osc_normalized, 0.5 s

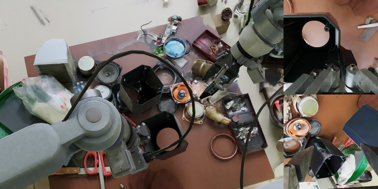R 384 -210 170, -11 62 -78, -73 48 49, 74. L 307 -20 134, 0 -32 -95, 0 95 -32, 3. Camera 111 57 1025, 34 -12 -93, -34 -94 0

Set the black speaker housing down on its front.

[0.133, -0.038, -0.138, -0.380, -0.294, 0.275, -0.47, -0.004, -0.008, -0.230, 0.440, 0.007, 0.005, 1.00]
